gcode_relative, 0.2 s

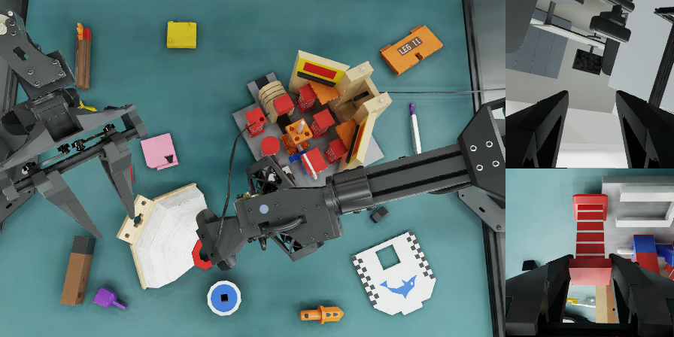R -61 -83 69, 19 -38 -91, 89 45 0, 26. L -107 157 298, -80 -41 -43, 55 -79 -28, 34. Camera -158 14 784, 21 -3 -98, 0 -100 3

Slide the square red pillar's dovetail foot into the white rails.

T1 G91 G1 X3.9 Y2.1 Z-1.3 A0.5 B0.9 C-0.7 S0.0
T2 G91 G1 X0.0 Y0.0 Z0.0 A0.0 B0.0 C0.0 S32.8
